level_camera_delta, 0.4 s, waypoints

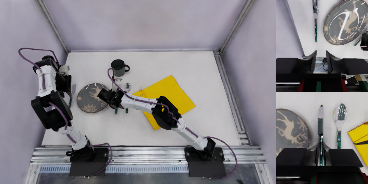R -152 937 500, -6 71 71, 100 9 0, 12. L -417 814 469, -1 99 15, 100 -1 9, 36. Camera 956, -2 86 51, 100 2 0

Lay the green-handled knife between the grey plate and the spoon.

R497498499500499501488 L500500500500500500501
